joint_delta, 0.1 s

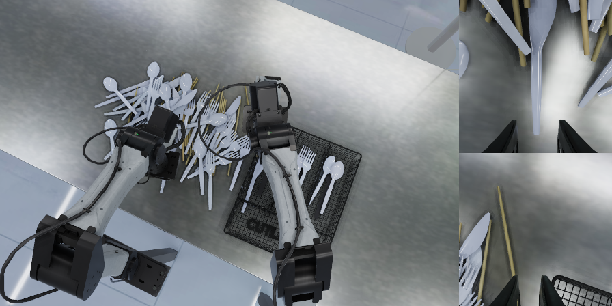R joints 34 132 118 -44 6 10, 489 77 102, 50 20 -85, 38 -93 0, 17. L joints 4 89 57 -59 0 -11, 253 250 59, -1 1 -100, 26 -96 -1, 30. Camera 166 18 1002, 21 10 -97, 43 -90 0

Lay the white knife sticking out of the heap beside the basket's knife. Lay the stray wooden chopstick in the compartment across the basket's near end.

R508621672410451419499 L500500500500500500501
